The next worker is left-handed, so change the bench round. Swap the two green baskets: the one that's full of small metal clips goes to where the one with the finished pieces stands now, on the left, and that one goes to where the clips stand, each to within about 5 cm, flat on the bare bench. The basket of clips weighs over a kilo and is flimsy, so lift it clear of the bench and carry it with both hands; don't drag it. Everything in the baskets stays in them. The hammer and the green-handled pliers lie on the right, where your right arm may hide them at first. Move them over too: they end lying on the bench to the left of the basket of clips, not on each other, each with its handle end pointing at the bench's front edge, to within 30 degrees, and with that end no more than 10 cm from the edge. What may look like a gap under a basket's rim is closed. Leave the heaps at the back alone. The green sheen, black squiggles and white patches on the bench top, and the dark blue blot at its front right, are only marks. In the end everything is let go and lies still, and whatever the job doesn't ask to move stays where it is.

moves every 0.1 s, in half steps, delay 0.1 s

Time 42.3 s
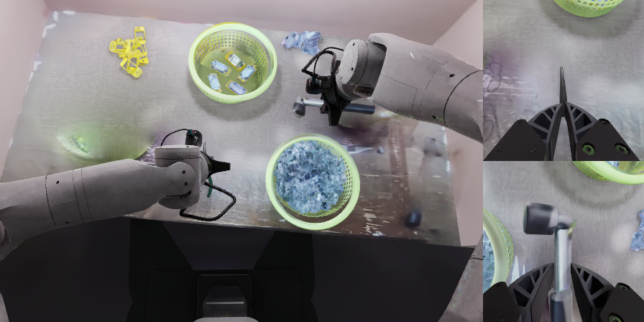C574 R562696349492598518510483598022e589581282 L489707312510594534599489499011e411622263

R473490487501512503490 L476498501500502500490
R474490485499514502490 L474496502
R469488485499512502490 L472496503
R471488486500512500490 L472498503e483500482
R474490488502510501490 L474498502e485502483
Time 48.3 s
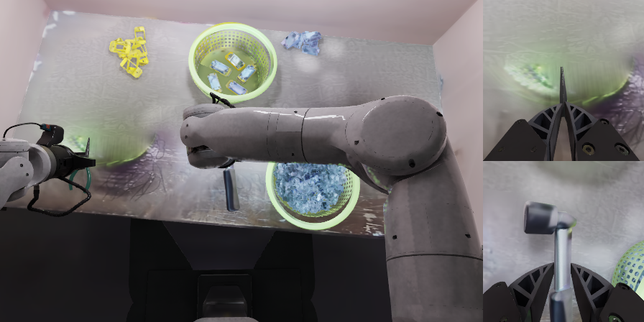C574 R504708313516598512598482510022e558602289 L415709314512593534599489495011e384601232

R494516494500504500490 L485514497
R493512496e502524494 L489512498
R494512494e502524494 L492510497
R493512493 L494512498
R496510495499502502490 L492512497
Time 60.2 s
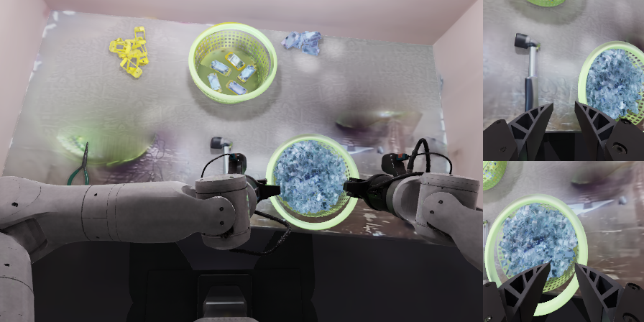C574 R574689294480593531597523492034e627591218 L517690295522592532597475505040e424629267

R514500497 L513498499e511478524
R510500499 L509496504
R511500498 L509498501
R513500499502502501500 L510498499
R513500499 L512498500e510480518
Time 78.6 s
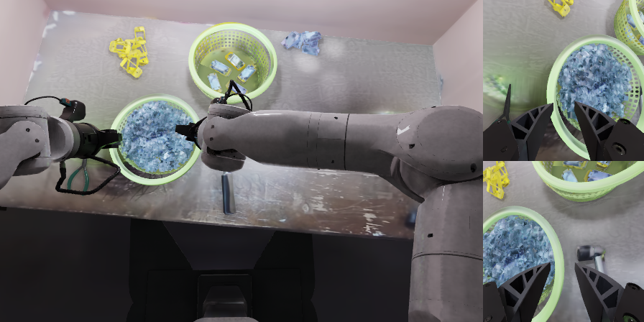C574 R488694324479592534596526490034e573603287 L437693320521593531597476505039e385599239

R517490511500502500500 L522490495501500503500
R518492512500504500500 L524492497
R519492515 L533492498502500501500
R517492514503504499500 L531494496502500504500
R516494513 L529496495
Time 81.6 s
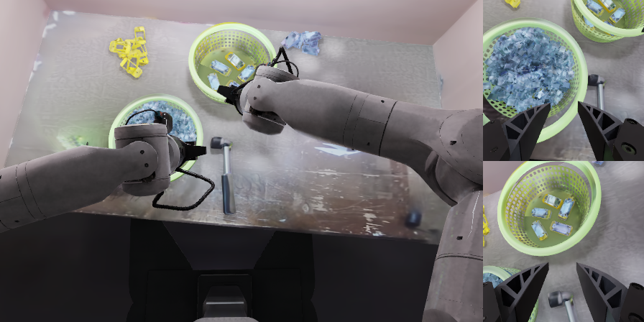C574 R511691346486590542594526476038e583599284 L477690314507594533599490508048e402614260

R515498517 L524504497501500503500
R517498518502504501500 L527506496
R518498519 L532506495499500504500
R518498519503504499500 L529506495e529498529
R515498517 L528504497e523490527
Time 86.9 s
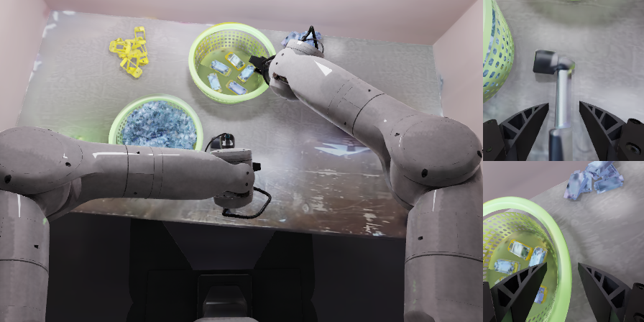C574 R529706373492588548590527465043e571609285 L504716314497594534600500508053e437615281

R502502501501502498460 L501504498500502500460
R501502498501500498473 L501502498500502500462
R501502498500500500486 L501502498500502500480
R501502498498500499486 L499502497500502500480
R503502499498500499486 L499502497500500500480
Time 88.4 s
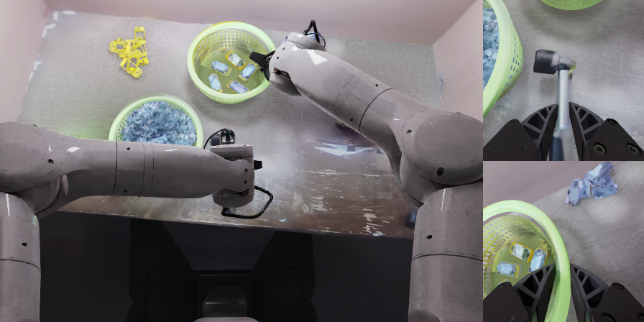C574 R530700373494588547590525465015e574606286 L504707313497594533600500507022e434612281

R499480504 L501474506
R499482504 L499476504
R500484507 L502482504
R500490507 L502490504
R499494504 L501494503
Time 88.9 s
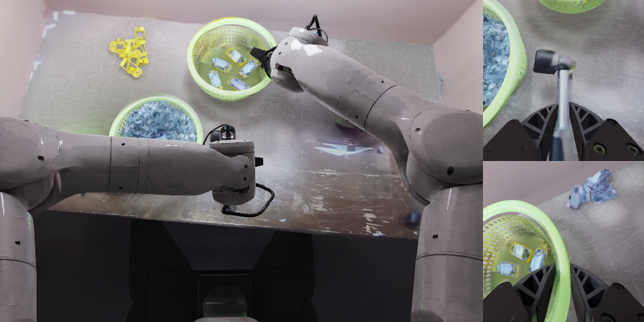C574 R530697373494588547590525465015e575604286 L504703313498594533600500507022e433610282

R499494504 L501494503
R499494504 L501494503
R499494504
R501496503
hold
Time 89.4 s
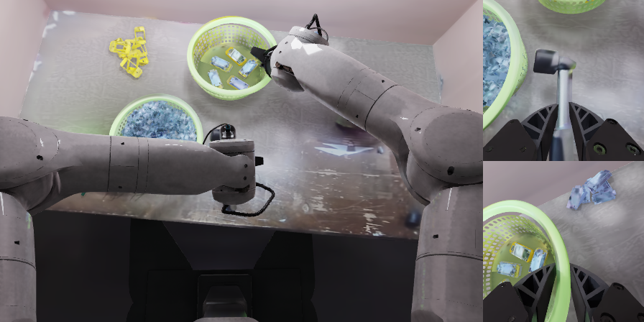C574 R530696373493588547590526465015e576604285 L504702314498594534600500507022e432609282

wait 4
R504498491 L497488501
R509498482 L494478501
R516500479 L493472503502502501490
R510502488 L496482502
R509502489 L493482503
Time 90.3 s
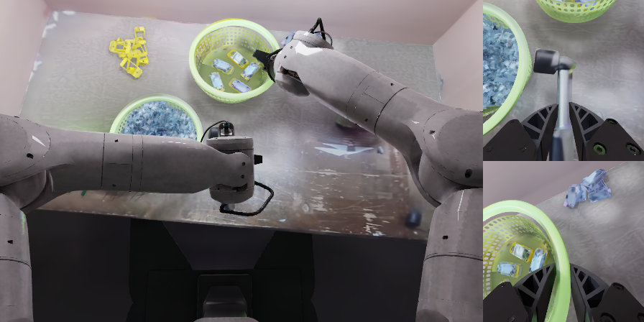C574 R532696370493588547590526465015e580603284 L503698314497594534600500506022e431607282

R510502485 L489478502e488472504
R515502481 L486474503e485466505
R514502483 L487472506
R512500486 L488478504501502498490
R512500486 L485480505
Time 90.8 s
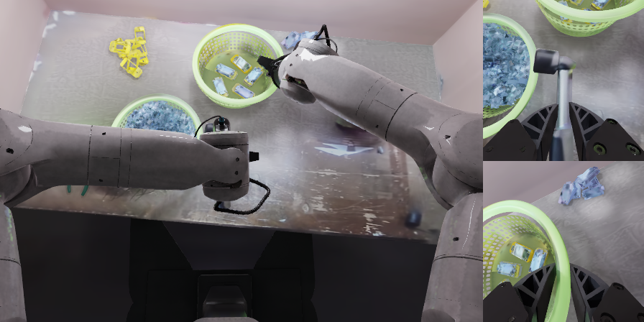C574 R534696367493588547590526465015e584602283 L500692314498594534600500506022e428602283

R513500484 L478482505
R512502482 L477482506e482472498
R512502482 L475482505e482470498
R510502485 L480482508
R512502486 L478490505500502500490
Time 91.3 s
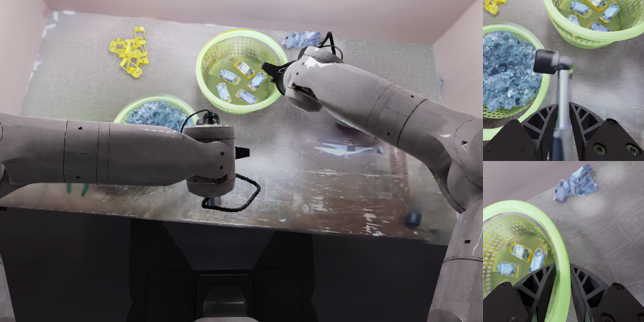C574 R536696362493588547590526465015e588601281 L495687315498594534600500505022e422597282

R513500484 L474496502
R514500483 L468496505
R514502483 L470496506
R513502484 L475496505
R513502484 L474498502
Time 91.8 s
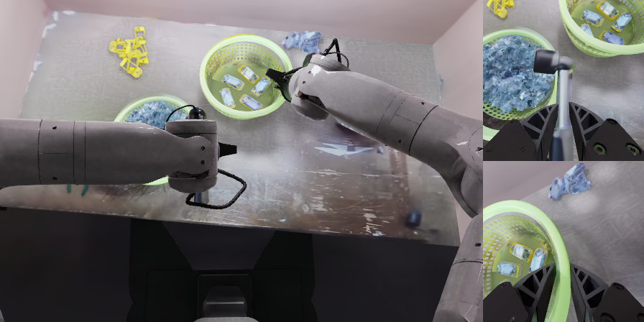C574 R539696358493588547590526465015e592600279 L488686315499594533600500504022e417595279

R511500483 L473498504
R512502482 L470500506502502501490
R513502484 L470500506
R512502486 L473500504
R510500485 L473500504
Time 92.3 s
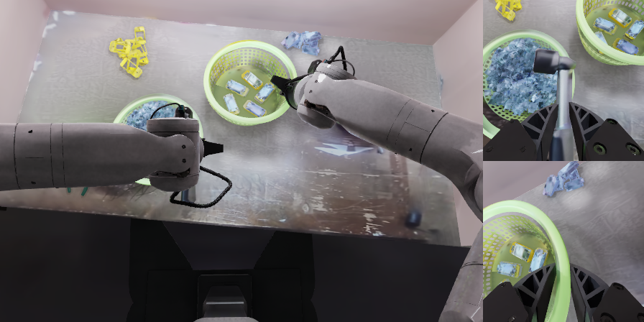C574 R541696354493588547590526465015e596599277 L481686316499594534600500503022e411593276

R511500483 L472500503
R514502483 L469500504
R514502483 L470500506
R510502485 L473500504
R510500485 L473500504500502500490
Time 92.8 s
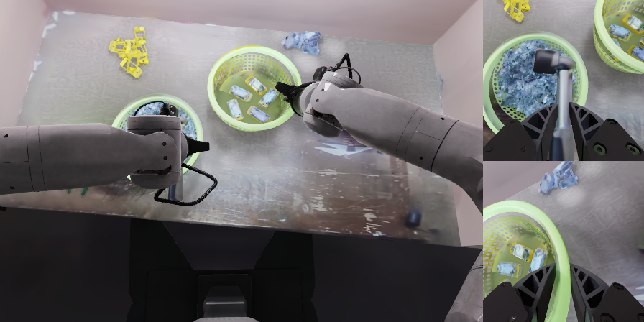C574 R544696350493588547590526465015e599599274 L474686317499594534600500503022e406592272

R513500484 L473502504
R514502483 L468500505
R514502483 L469500504
R511502483 L473500504
R510500485 L473500504
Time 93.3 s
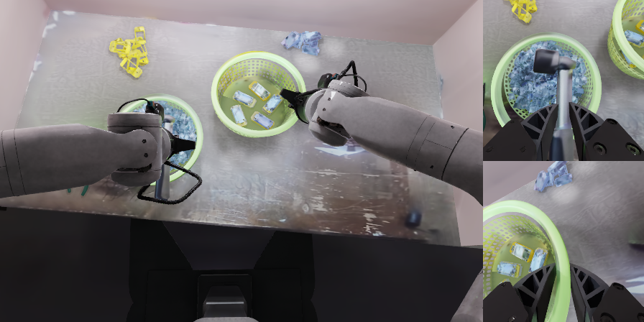C574 R547696346493588547590526465015e603598271 L468686317499594534600500502022e401591267

R511500483 L472500506
R514502483 L470500506
R514502483 L468500505500502500490e479506477
R510502485 L473502504e481508478
R510500485 L474504502
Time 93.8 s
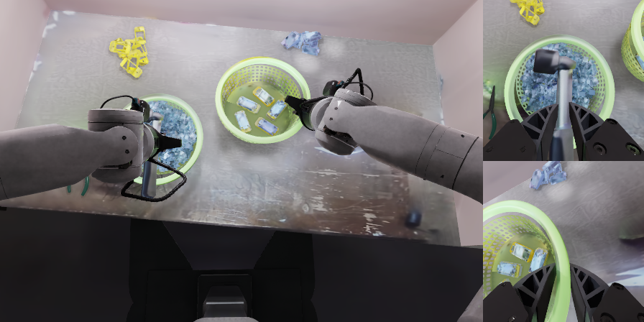C574 R549696343493588547590526465015e606597269 L461686318500594534600500500022e397590263

R511500483 L472502503
R512502482 L466502504
R512502482 L467500507
R510502485 L472500506
R512500486 L472500506
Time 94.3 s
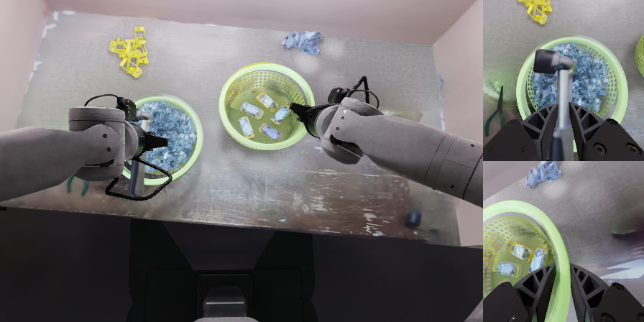C574 R551696338493588547590526465015e608597266 L455686319500594533600500500022e394590258

R511500483 L471502505502502501490
R512502482 L465502506
R512502482 L465500506
R510502485 L471500505
R510500485 L472502506
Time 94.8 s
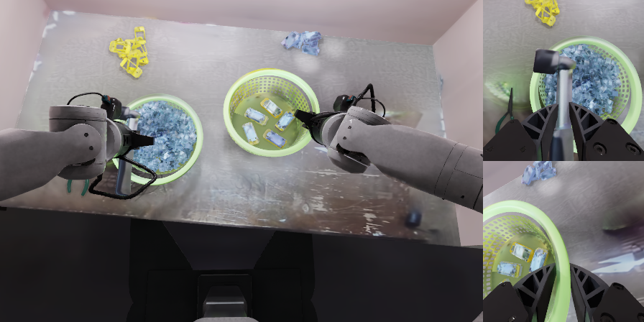C574 R554696334493588547590526465015e611596263 L448686320500594534600500499022e391589254

R510500485 L471502505
R511500483 L467502507
R509500482 L467502507
R510502485 L471502505500500500490e490508479
R510502485 L471504505e490510479
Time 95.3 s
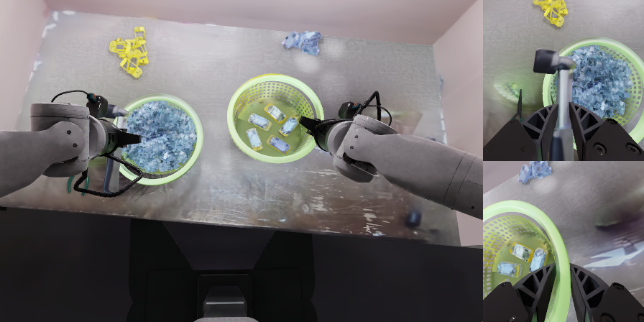C574 R556696330493588547590526465015e614596259 L441686321500594534600500499022e388589250

R511502483 L470508502
R510500481 L468508501
R512500482 L469506504500500500490
R509500487 L472506503
R509502487 L472508503
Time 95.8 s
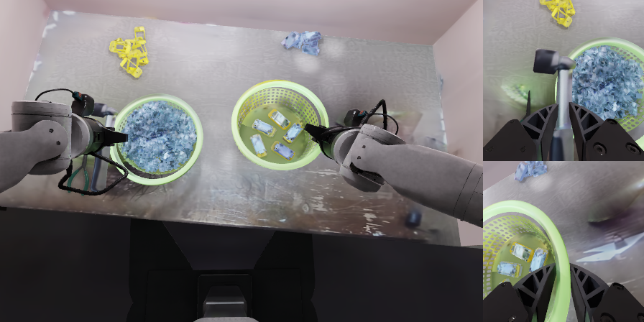C574 R559696326493588547590526465015e616595256 L434687321501594534600500498022e386590246

R508500484 L469510504
R510502481 L467512502499502502490
R512502482 L467512502
R510502485 L473510501
R508500484 L473512501
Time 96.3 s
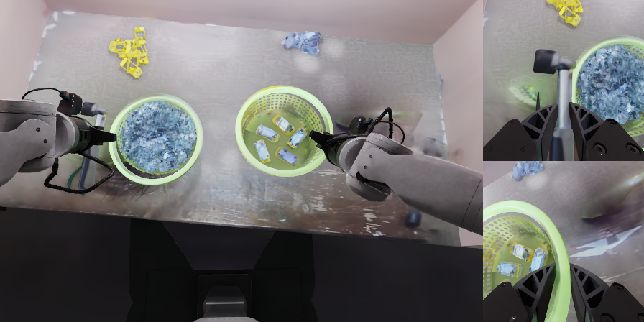C574 R562696322493588547590526465015e618595252 L428689322501594534600500497022e385590243

R509500482 L473516501
R512502482 L468516501
R510502481 L468516501
R508502484 L473514501
R508502484 L474514500
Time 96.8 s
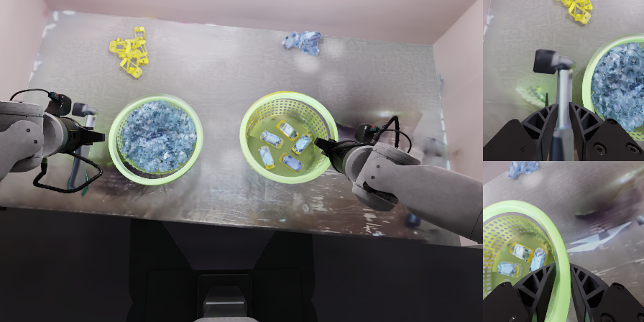C574 R564696318494588548590526464015e621594248 L422692323501594534600500497022e385590242

R509500482 L473516501500502500490
R510502481 L468518501
R510502481 L468518501
R508502484 L474516500
R507502483 L474514500
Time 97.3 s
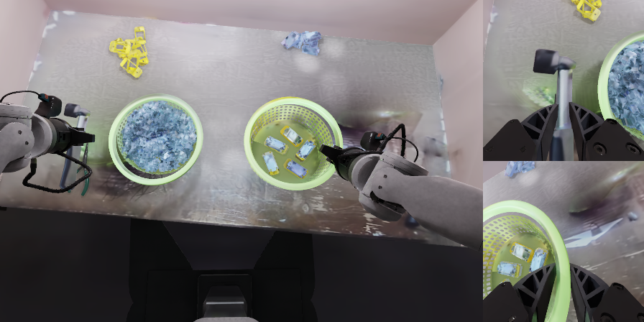C574 R567696315494588548590526464015e622594243 L415695324502594534600500496022e385591241

R508502481 L473516501e498512492
R512502479 L468518501e499512494
R512502479 L471520497
R509502482 L475516498499502502490
R507502483 L476514501
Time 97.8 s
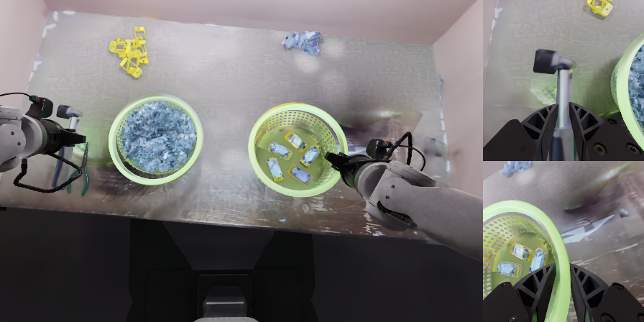C574 R569696311494588548590526464015e624593239 L409698324502594534600500495022e385592240

R508504481 L473516501
R510504478 L473518501
R510504478 L472518503
R509504482 L477516502
R509504479 L477516502
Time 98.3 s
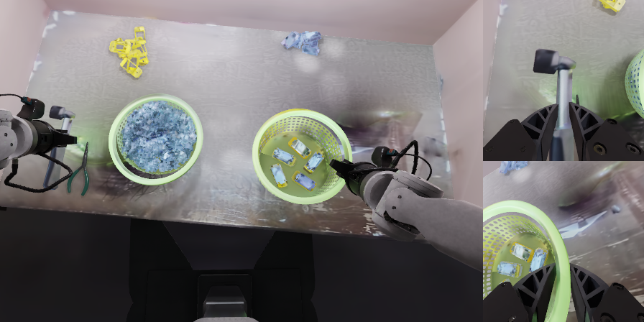C574 R572696307494588548590526465015e625593234 L403702325502594534600500495022e385593241

R510504478 L477520502
R512506474 L473522501
R513506477 L476520501500502500490
R511508476 L480520501
R510508478 L481520500
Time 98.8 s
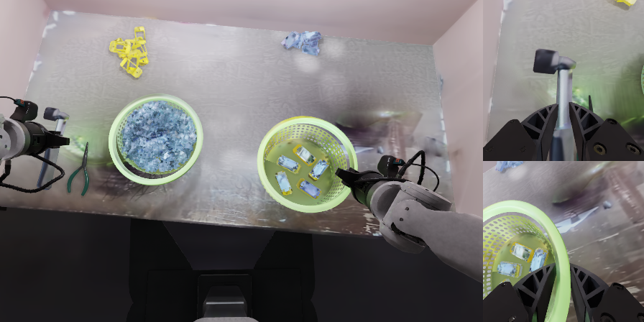C574 R575696302494588548590526465015e626592228 L398706326502594534600500494022e385594242

R510510478 L484518499
R508508484 L486514500
R504510486 L490514501
R503512488 L490516501
R506514487 L491516499
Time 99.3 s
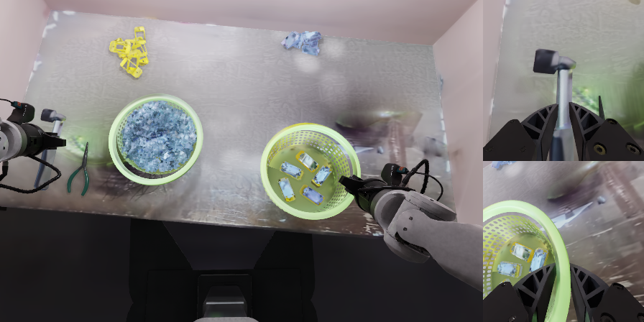C574 R577698298493588548590526465015e627592225 L395709326502594534600500494022e386595243

R507512490 L491512499
R504512493 L493512500
R502512497 L494512501
R501512496 L496512499
R499512494 L496512499
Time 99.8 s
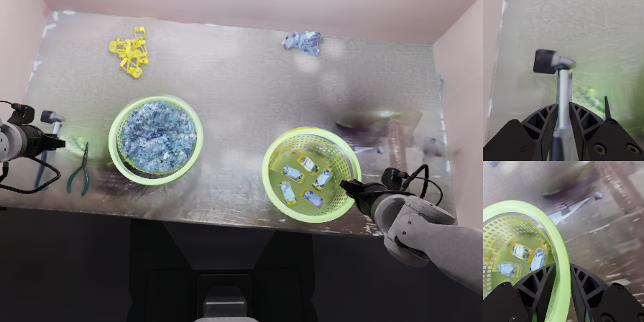C574 R578701297494588548590526464015e627592226 L393712326502594534600500494022e387597245

R499512497 L494512498
R499512497 L494512498e501512498
R499512497 L496512499e501514498
R498512496 L497514498
R498512496 L498514496
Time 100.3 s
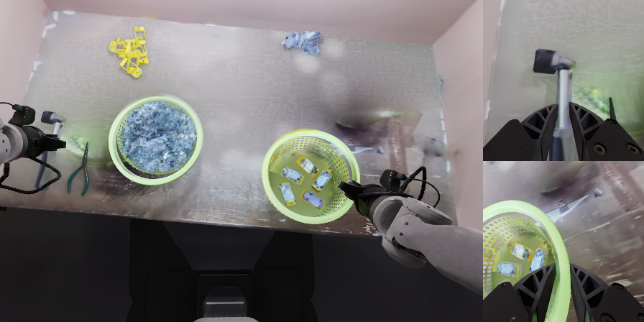C574 R578703297493588548590526464015e626592227 L392714326502594534600500494022e387599245

R499514497 L498512499
R501514496 L498512499
R500514493 L498512499
R500512493 L498508499
R500508493 L498504499
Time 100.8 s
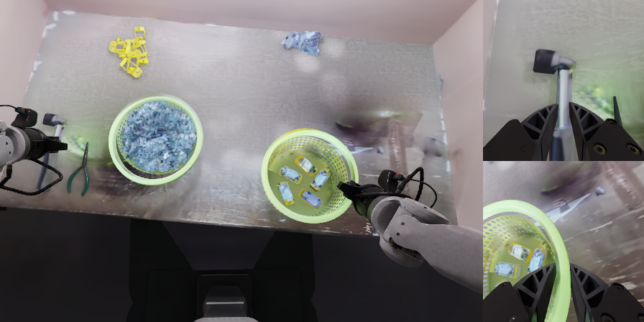C574 R578705297493587548590526465015e626593229 L392716326502594534600500494022e388600246

R500506493
R500506493
R500506493
R500506493
R499506494
R499504497
hold
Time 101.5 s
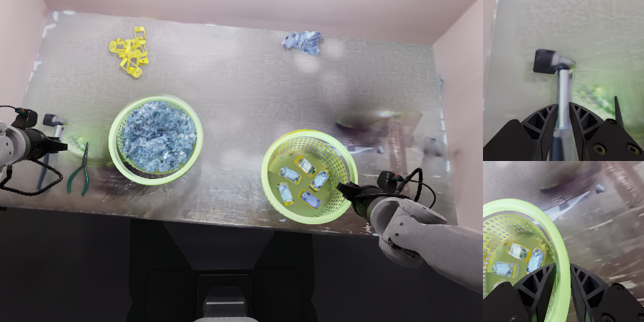C574 R578706297493588548590526465015e626593229 L392717326502594534600500494022e388600246

hold
hold
R501500498500500500526 L500500500500502500535
R501500498500500500526 L500500500500502500535
R501498503502500501520 L500500500500500500527
R501498503 L500500500500500500507
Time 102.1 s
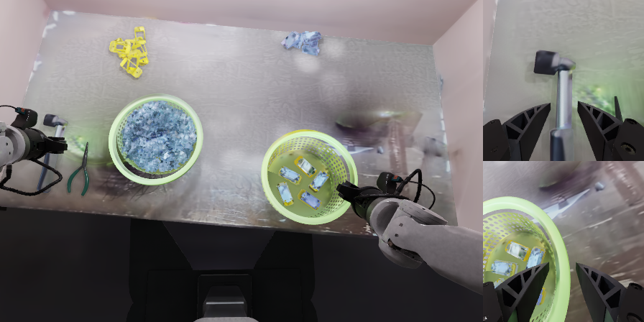C574 R578706296493588547590526465040e626593229 L392717326502594534600500493054e388600246

hold
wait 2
R501490498 L500488500
R502484494 L500476500
R499486494 L498480499
R500484493 L498478499
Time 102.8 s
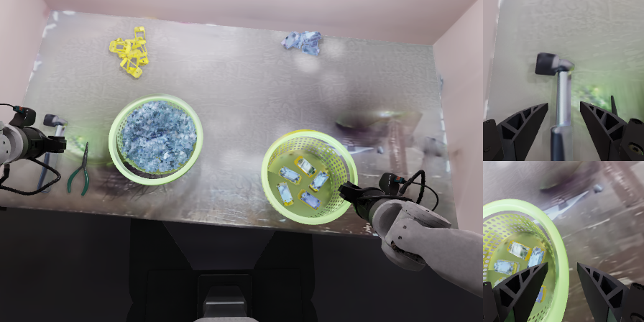C574 R578704295493587548590526465040e626592227 L392714326503594534600500493055e387598245

R501482491 L499474497
R501480491 L498468499
R499478490 L499468497
R498478492 L498468496
R500482493 L497472498
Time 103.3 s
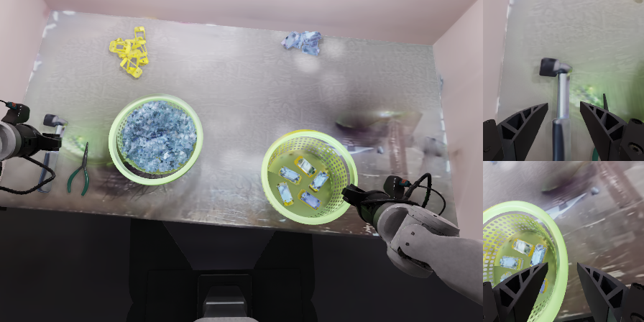C574 R578700293493588548590526465040e627591221 L392708325503594534600500493055e385596241

R500482493500500500506 L497472498500500500509
R501480491500500500506 L498472496500500500509
R498478492 L498470496502500501505
R499478490 L499470494
R499478490 L499468494
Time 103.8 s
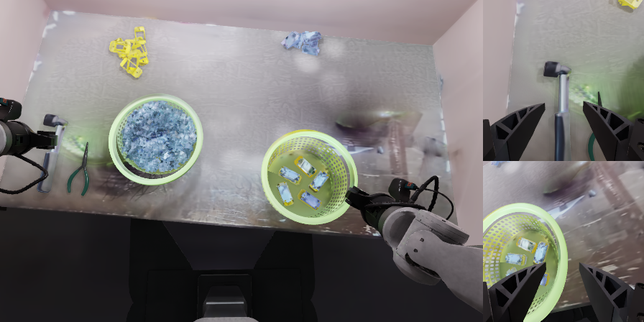C574 R579695290493588548590526465046e627590214 L392700324502594534600500493063e384593237

R501480491 L498468496
R501480491 L498468496
R501480491 L498470496
R499480490501500498507 L498470496500500500505
R498480492501500498507 L497470493500500500505
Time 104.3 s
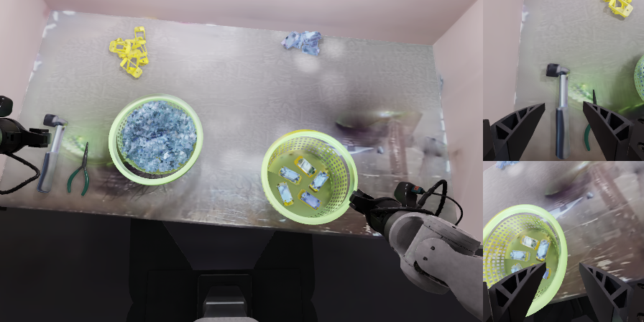C574 R579690287493588548590526465047e626588208 L392693323503594534600500493064e382591232

R498480489 L497470493
R499480490 L497470493
R499480487 L499468494
R498482489 L499472494
R499482490 L499472494
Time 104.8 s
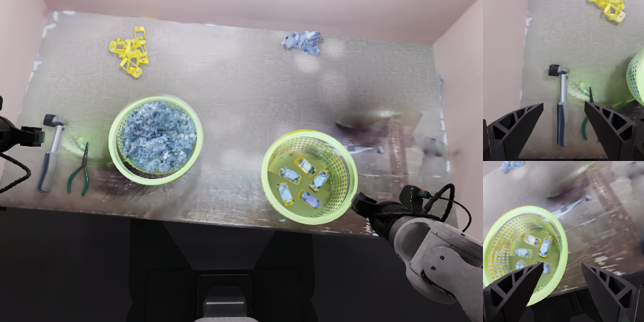C574 R579686285494587548590526465052e625587202 L392686321503594534600500493067e381589228

R499482490 L500472493
R500488493 L499478497
R499494497 L498490499
hold
hold
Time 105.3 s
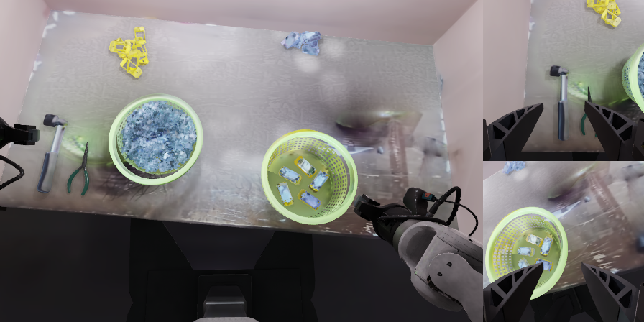C574 R579683283494587548590526465052e624586198 L392682320502594534600500493067e381588225

hold
hold
hold
hold
hold
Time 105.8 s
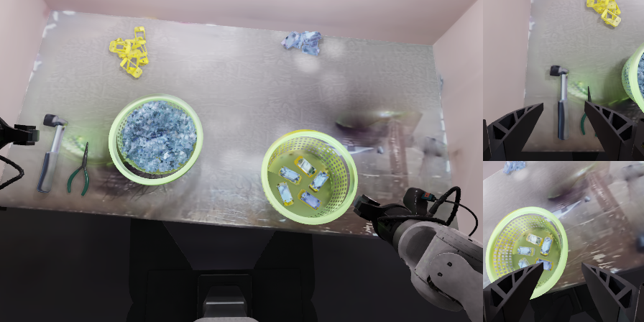C574 R579683283494587548590526465052e624586198 L392682320502594534600500493067e381588225

hold
hold
hold
hold
hold
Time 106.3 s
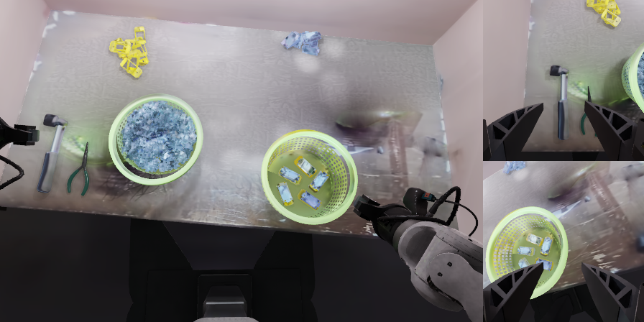C574 R579683283494587548590526465052e624586198 L392682320502594534600500493067e381588225

hold
hold
hold
hold
hold
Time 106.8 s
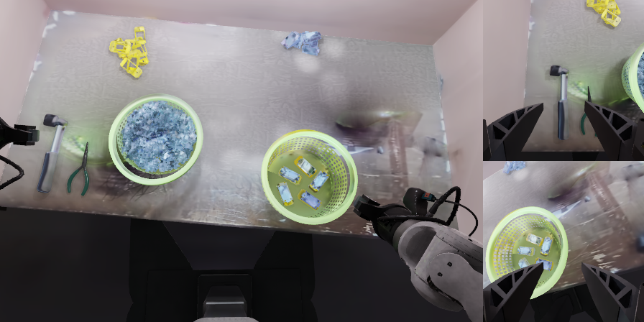C574 R579683283494587548590526465052e624586198 L392682320502594534600500493067e381588225

done
